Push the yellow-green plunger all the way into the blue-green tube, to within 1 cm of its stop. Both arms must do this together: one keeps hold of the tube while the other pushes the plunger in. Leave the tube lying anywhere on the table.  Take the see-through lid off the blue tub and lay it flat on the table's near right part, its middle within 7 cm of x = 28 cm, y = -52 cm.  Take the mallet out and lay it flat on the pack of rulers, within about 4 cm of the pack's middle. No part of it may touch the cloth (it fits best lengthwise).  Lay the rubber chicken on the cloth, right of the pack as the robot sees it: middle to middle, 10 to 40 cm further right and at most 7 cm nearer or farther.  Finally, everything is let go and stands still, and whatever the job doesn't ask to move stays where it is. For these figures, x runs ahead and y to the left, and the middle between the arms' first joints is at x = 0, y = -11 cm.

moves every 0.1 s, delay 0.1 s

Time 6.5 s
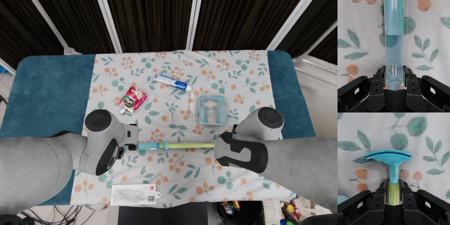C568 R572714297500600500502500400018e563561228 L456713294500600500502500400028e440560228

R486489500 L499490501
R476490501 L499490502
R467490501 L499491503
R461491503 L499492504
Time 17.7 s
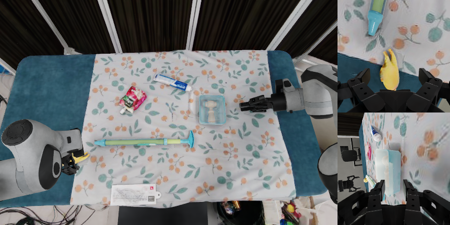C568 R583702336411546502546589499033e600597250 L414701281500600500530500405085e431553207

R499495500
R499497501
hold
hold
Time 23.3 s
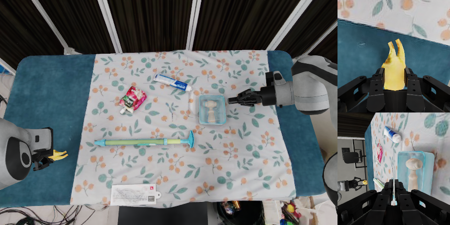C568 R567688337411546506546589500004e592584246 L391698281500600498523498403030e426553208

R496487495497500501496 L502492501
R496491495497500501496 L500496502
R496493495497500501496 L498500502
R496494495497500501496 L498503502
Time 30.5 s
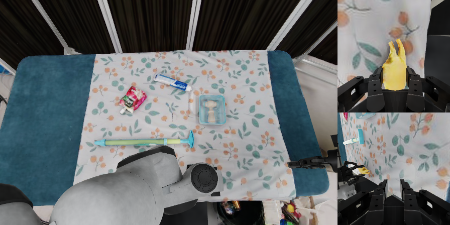C568 R615694275427568497568573500023e597567221 L525714256500600499504499400049e461563225

R462501533501505486505 L500489501500499500511
R462500534502505486505 L499478500
R462499534502504486506 L496465500
R462499534502504486500 L491453500
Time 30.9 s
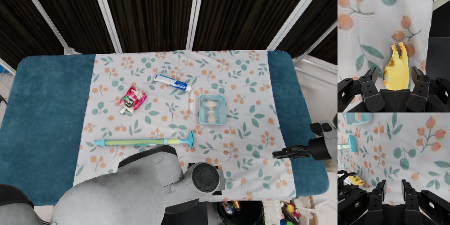C568 R606695283436577497577564499028e589564221 L526713257501600500505500400060e460562224

R462498534502504486500 L479446502
R462499534502504486500 L470444504
R462499533502504486505 L458450504501502502500
R462499532502504486505 L449458502501502503500
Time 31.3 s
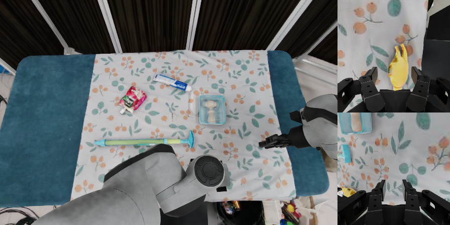C568 R594696295449586498586551499030e581561221 L526699260502600499506499400060e455557214

R463499531501504486507 L442469502501502503505
R464499530501503486500 L438476501500501502505
R466500530500502485505 L437483502500501502507
R467500530500502485500 L437487503
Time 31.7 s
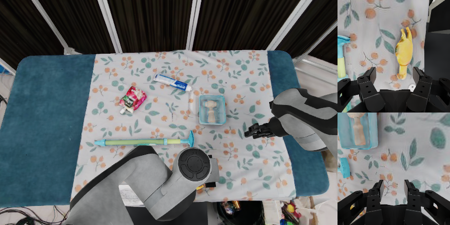C568 R583697305461592499592539498038e575560223 L513692263501600500505500400065e449553203

R467501530501502485505 L438488503
R467502531501502485500 L440489502
R468503532501502486500 L441488501
R468504533500502486500 L442488501
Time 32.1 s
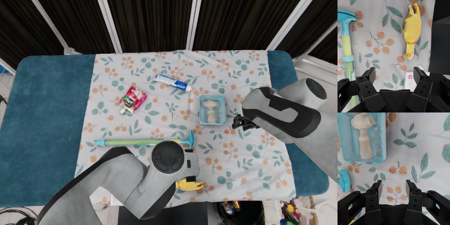C568 R573697313477597499597523497042e570560225 L499691267500600501505501400067e445552196

R468506536500502486505 L442488500499501500505
R468508539500502487505 L443488500499501500505
R469511542500502488507 L442488500499501499507
R470513543500502489500 L442488499
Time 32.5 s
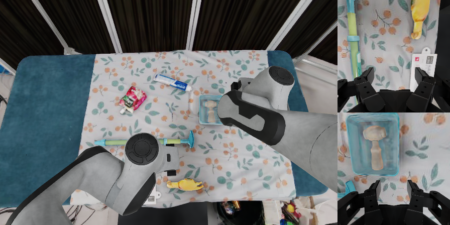C568 R562696321491600499600509497048e565562228 L485689271499600501505501400072e442551192

R472514541500502490500 L445489498
R480513534500502493500 L446489498
R486512526499502496500 L446489498
R493510519499502498500 L448489498
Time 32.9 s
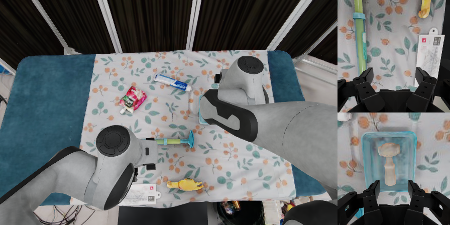C568 R553697329498600501600502496050e562565234 L470687275500600501506501400074e439551189

R499508514 L447489498499501500505
R502506510 L446489498499502500505
R502506507 L448490497499502501505
R501506506 L447490497
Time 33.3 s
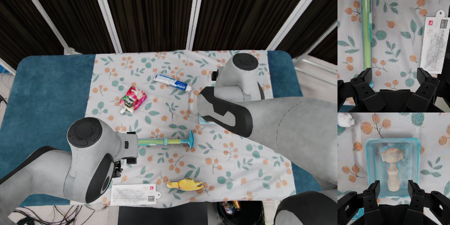C568 R552698331498600501600502496050e561566236 L458686278501600501507501400079e438551187

R501506506 L447490498
R500506506 L449489498499503501500
R500506505 L450488499499503500505
R500505504 L452488499499503500505
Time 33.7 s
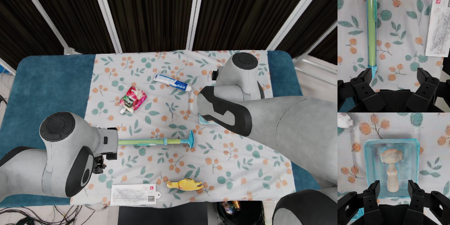C568 R553699332499600500600501495050e561567237 L442684281500600501507501400079e436551187

R500503503 L457488499498503500505
L466490497498503500500
L473491497498503500500
R500498499 L477492496498503500500
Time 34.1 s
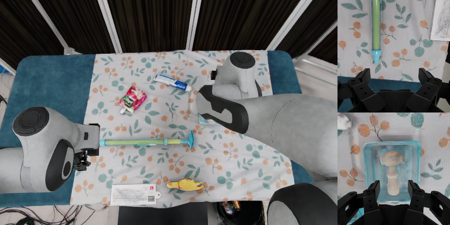C568 R553700333500600500600500495050e560568238 L431682283500600502507502400084e435551187

R500498498 L480494495498503500500
R500498498 L482495495498503499500
R500498498 L484496494498503499500
R500498498 L486497494497503499500
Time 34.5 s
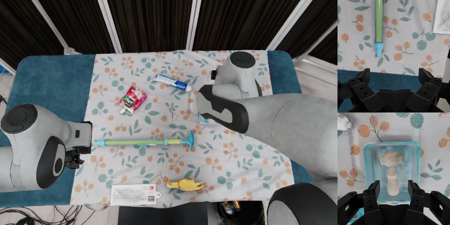C568 R553700333500600500600500495050e560568238 L426681285500600502507502400084e434551187

R500498498 L487497494497503500500
R500498498 L487498495497503500500
R500498498 L487498495497503500500
R500498498 L490499494497503499500
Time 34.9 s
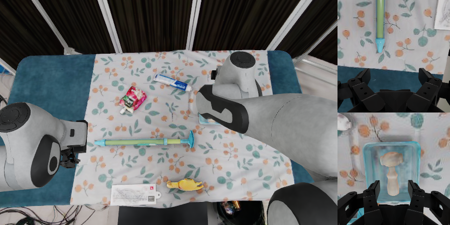C568 R553700333500600500600500495050e560568238 L424680285499600502508502400084e434551187

R500498498 L492500493497503499500
R500498498 L495501493497503499500
R500498498 L496501493497504499500
R500498498 L497501493497504499500
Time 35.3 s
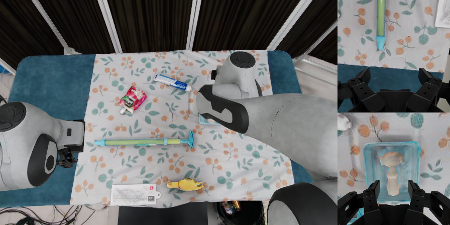C568 R553700333500600500600500495050e560568238 L422680285499600502507503400084e434551187

R500498498 L497501493497503499500
R500499498 L497501494498502499500
R500499498 L499500496
R500500498 L501500498
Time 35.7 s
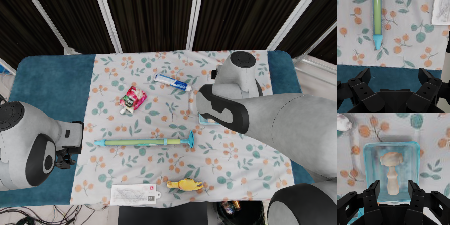C568 R553699333500600500600500495050e560568238 L421680284500600500505500400084e434551187

L503500499
L504499500
L504499500
L503499500
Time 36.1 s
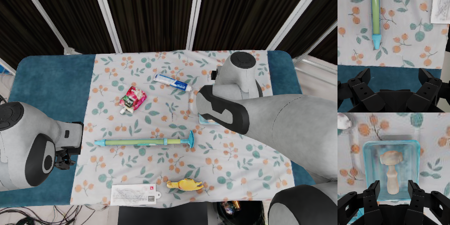C568 R553699333500600500600500495050e560567238 L421680283499600500504500400084e434551187

hold
hold
hold
hold
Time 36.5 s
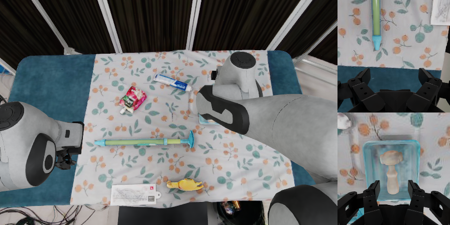C568 R553699333500600500600500495050e560567238 L422680283500600500505500400084e434551187

R498514500500499500500
R497527500500498500500
R497537500
R497546502
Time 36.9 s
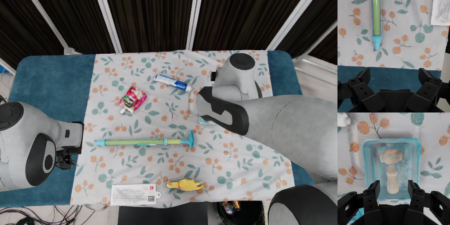C568 R553702331500600499600500496050e560568239 L422680283500600500505500400084e434551187

R498544505
R498539507
R499527508501499500460
R500517510501500500460
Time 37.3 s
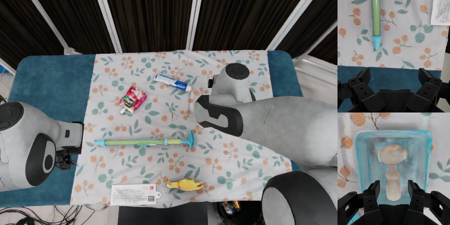C568 R552711330500600499600500497047e561571243 L422680283500600500505500400084e434551187

R500510511501500500460
R500508511501500500469
R500508510501500500473
R500508510501500500473
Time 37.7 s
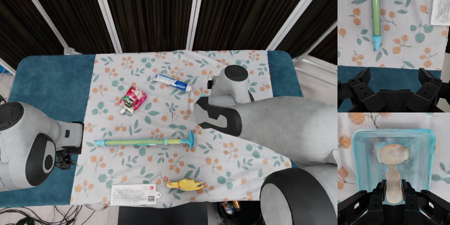C568 R552712330500600499600500497027e561572244 L422680283500600500505500400084e434551187

R500508509500500500473
R500508507
R500508505
R500508502
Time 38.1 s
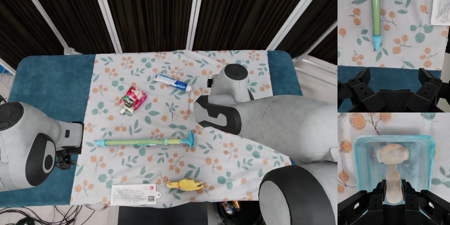C568 R552712332499600500600501497027e561573244 L422680284500600500505500400084e434551187

R501508499
R501508498
R501508497
R501498497
R501489497
R501478497
R501467497
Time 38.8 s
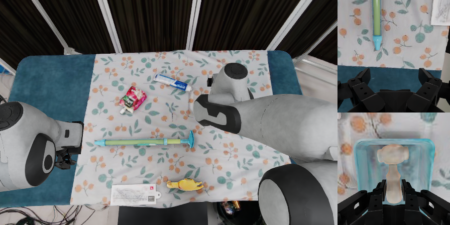C568 R552712333499600501600501497027e561573244 L422680284500600500505500400084e434551186

R500457496
R500450493
R499456491
R499467488
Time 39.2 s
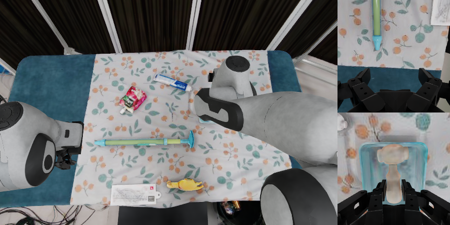C568 R552705336500600500600500497027e561572243 L422680284500600500505500400084e434551186

R498478487
R498486486
R498489485
R498489486
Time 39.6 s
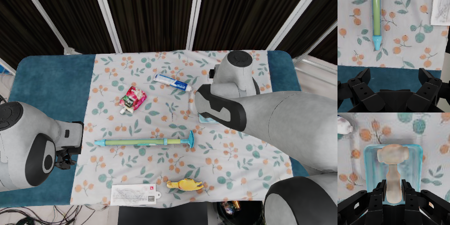C568 R552701336501600501600499497027e560569240 L422680284500600500505500400084e434551186

R499489487
R499489489
R500491492
R499495496
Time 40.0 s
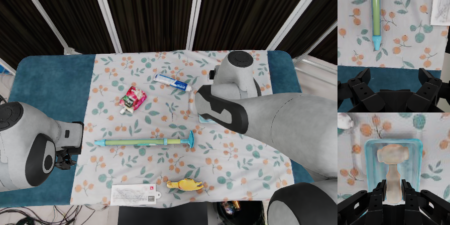C568 R552698333501600499600499497027e560568238 L422680283500600500505500400084e434551186

hold
R499503502
R499504503
R500504503
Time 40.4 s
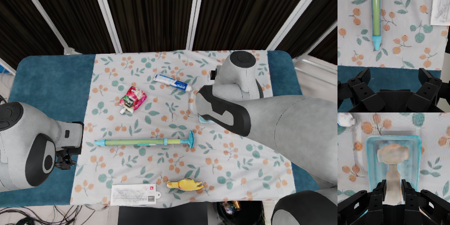C568 R552697332500600499600500497027e561566236 L422680283500600500505500400084e434551186

R500504504
R500504504
R500504504
R500504504
R500504504
R500503504
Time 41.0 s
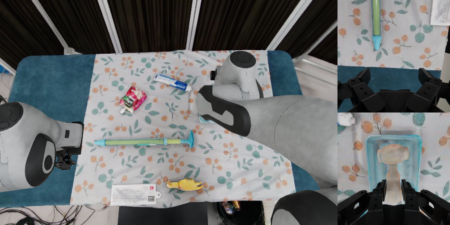C568 R552698331500600499600500497027e561567237 L422680283500600500505500400084e434551186

R500502504
R500500504
R500500503
R500499502
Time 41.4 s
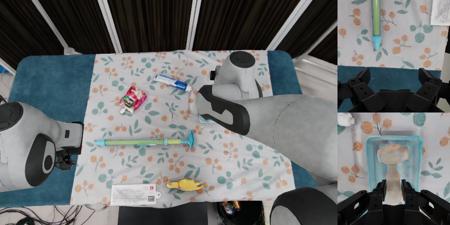C568 R552698332500600499600500497027e561567237 L422680283500600500505500400084e434551186

hold
hold
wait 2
R491500490501505500490
R481500481501510500490
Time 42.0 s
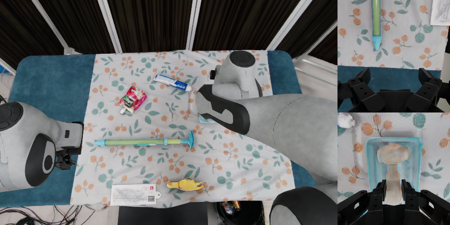C568 R552698333499600500600501497027e560567237 L422680283500600500505500400084e434551186

R472500470501515501490
R465498462501517500490
R463493456501518500490
R464489454502519500490
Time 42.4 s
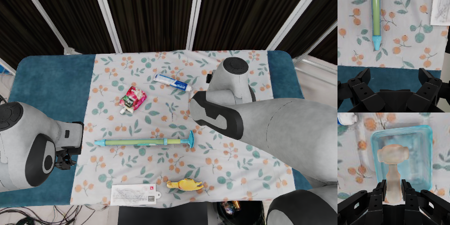C568 R545701328498600500599502485027e559566236 L422680283500600500505500400084e434551186

R466486453502519500490
R468486452502519500490
R469487452502519500490
R469488453502519500490
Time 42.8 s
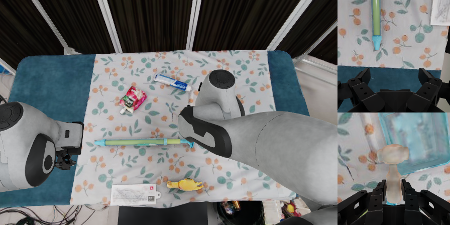C568 R534701318497600502595503468027e555563231 L422680283500600500505500400084e434551186

R469489453502519500490
R468489453502519501490
R468489454502520501490
R469489454502520501490
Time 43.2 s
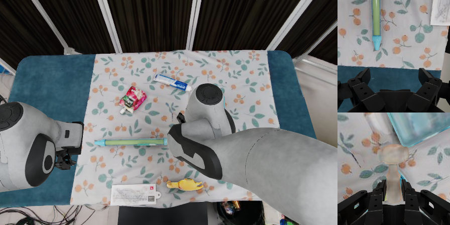C568 R523700307496600503586505450027e552560224 L422680283500600500505500400084e434551186

R470490454502519500490
R470490454502519500490
R470490454503519500490
R471490455503519500490
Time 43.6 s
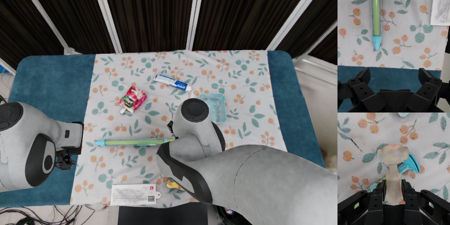C568 R514700298496600504577506437027e550558219 L422680283500600500505500400084e434551186

R472490455503518500490
R474490456503518500490
R474490457503518499490
R475490457503518499490
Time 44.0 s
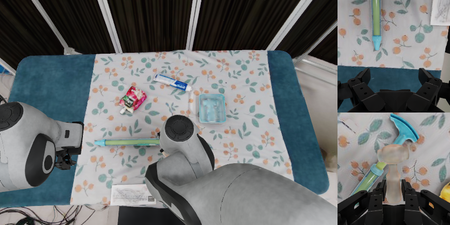C568 R502700286495600506562508422027e547556214 L422680283500600500505500400084e434551186

R475491458503518499490
R475491458504517499490
R475491458504517499490
R476491458504517499490
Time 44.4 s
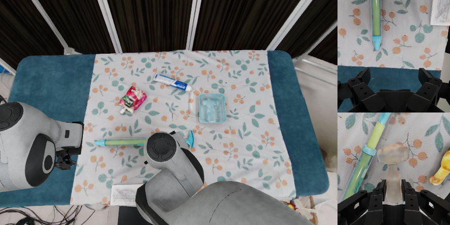C568 R492699276496600508547509412027e545555210 L422680283500600500505500400084e434551186

R476491459504517499490
R476491460504518500490
R477492461504518500490
R477492461504518500490
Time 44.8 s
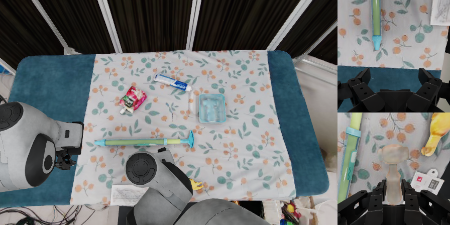C568 R483699267496600509532510406027e544555207 L422680283500600500505500400084e434551186

R478494461504517499490
R478495462504517499490
R479502464504517499490
R481510467504516498490
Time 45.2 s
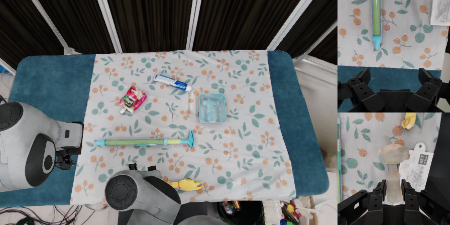C568 R473699255496599511513512402027e541555206 L422680283500600500505500400084e434551186

R486522474503511498490
R489533479501507498490
R493536488499504498490
R495536494
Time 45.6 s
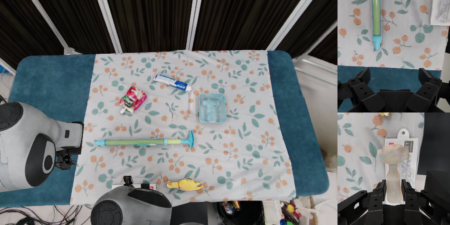C568 R469704248498599515505515401027e538557208 L422680283500600500505500400084e434551186

R497530499
R498524501
R499515500
R499508499
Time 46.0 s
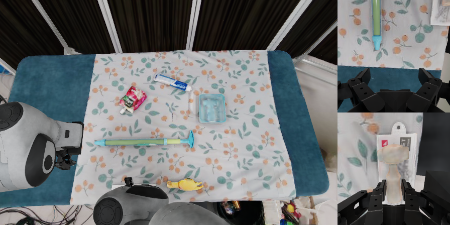C568 R468711248499599512504512401027e534560214 L422680283500600500505500400084e434551186

R500506498502500499521
R500506497502500499521
R501506497502500499521
R500505498501500500512
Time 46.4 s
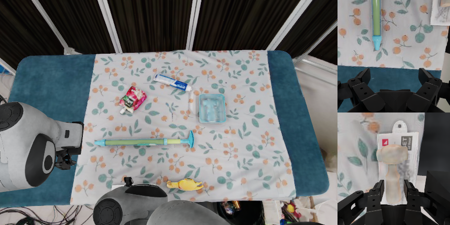C568 R468712248499599514504514401048e533560215 L422680283500600500505500400084e434551186

R500503499
hold
R500499502
R500498501
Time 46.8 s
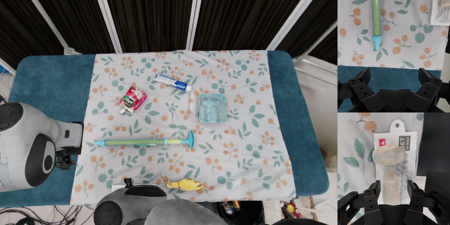C568 R468713247499599514504514401048e532561216 L422680283500600500505500400084e434551186

R500498500
R500498500
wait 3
R501487499
R501475499
R501461499
R504449501
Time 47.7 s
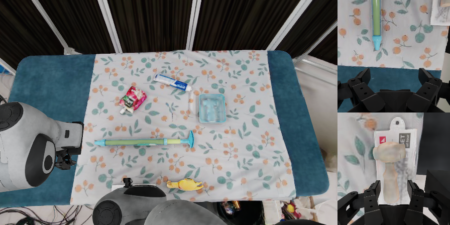C568 R466711247498599513503513401048e533560214 L422680283500600500505500400084e434551186

R510442502501500498520
R515440501502500498520
R518442499502499498536
R518444497502499498522
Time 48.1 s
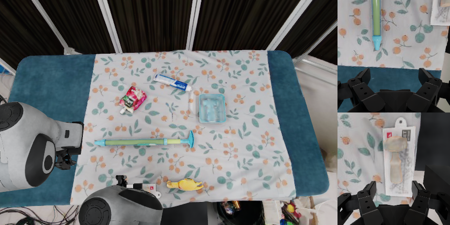C568 R464695248498599513503513401068e540555203 L422680283500600500505500400084e434551186

R518461496501499498517
R516476495
R515490493
R513499491
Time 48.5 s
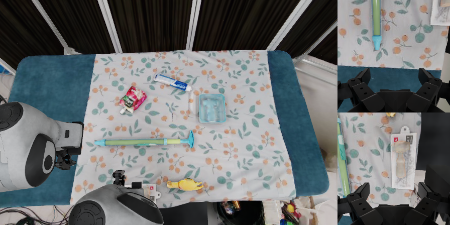C568 R465685250498599516503516401085e546552194 L422680283500600500505500400084e434551186

R512501491
R510500492
R509498494
R507496497
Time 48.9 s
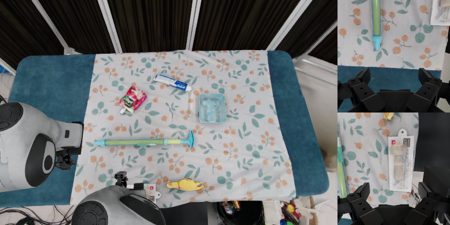C568 R467686248499599513504514401085e546552192 L422680283500600500505500400084e434551186

R505495499
R503496501
R501498502
R500500502
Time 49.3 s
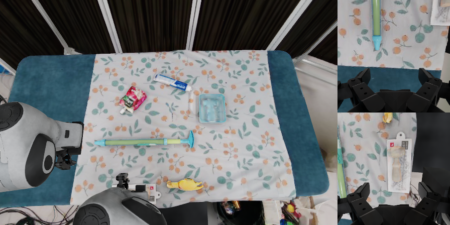C568 R468685247499599514504514401085e548552190 L422680283500600500505500400084e434551186

R499502502
R499502501
R499502501
R498502500
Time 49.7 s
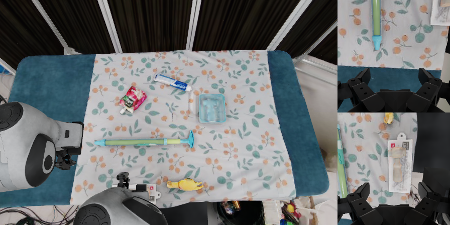C568 R469685247499599515504515401085e548552190 L422680283500600500505500400084e434551186

R498502500
R498502500
R498502500
R498502500
R498502500
R498502500
R498502500
R498502500
R498502500
R498502500
R498501500
R498501501
R497500501
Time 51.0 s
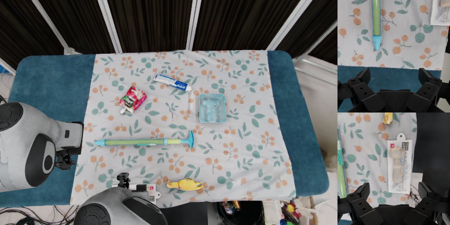C568 R469685247500599514504514401085e548552190 L422680283500600500505500400084e434551186

R498499501
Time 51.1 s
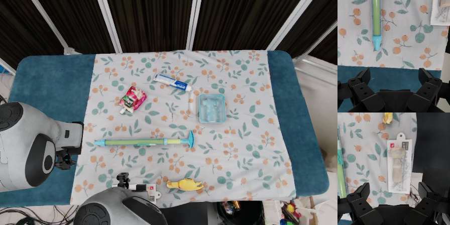C568 R469685247500599514504514401085e548552191 L422680283500600500505500400084e434551186

done
